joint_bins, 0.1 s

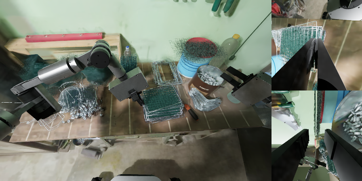R joints 25 16 -64 -86 93 -77 91, 698 -423 209, 79 61 0, 0 -1 -100, 34. L joints -15 79 -33 -72 -78 82 88, 588 -24 128, -20 -45 -87, -30 87 -38, 2. Base. Head 0 58. Camera 337 0 632, 53 1 -85, 1 -100 0

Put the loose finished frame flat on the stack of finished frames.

128 128 128 128 128 128 128 121 126 130 129 136 126 129 137 0 128 128 128 128 128
